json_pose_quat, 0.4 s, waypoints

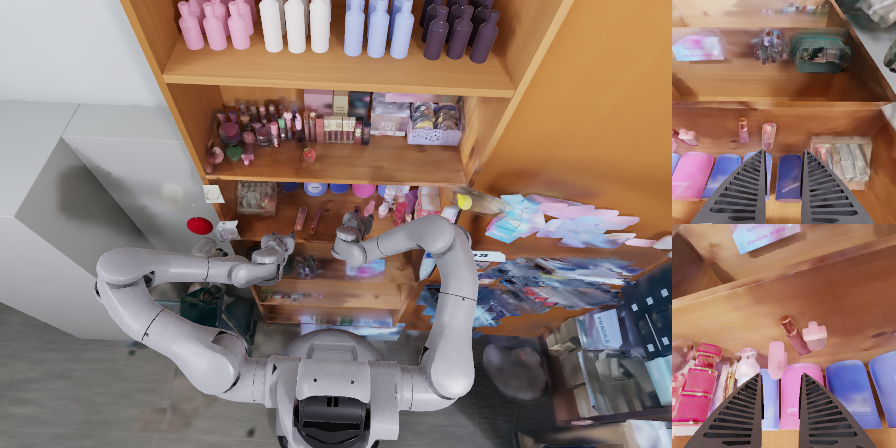R 654 -90 85, 74 -22 -64, 28 96 0, 44. L 527 194 123, 71 0 -70, 0 100 0, 43. Camera -119 4 1270, 52 1 -85, 4 -100 2
{"right": {"position": [0.654, -0.090, 0.085], "rotation": [0.422, 0.131, 0.895, -0.059], "gripper": 0.044}, "left": {"position": [0.527, 0.194, 0.123], "rotation": [0.385, 0.001, 0.923, 0.002], "gripper": 0.043}}

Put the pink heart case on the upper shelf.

{"right": {"position": [0.704, -0.112, 0.046], "rotation": [0.421, 0.126, 0.896, -0.057], "gripper": 0.045}, "left": {"position": [0.527, 0.193, 0.123], "gripper": 0.045}}
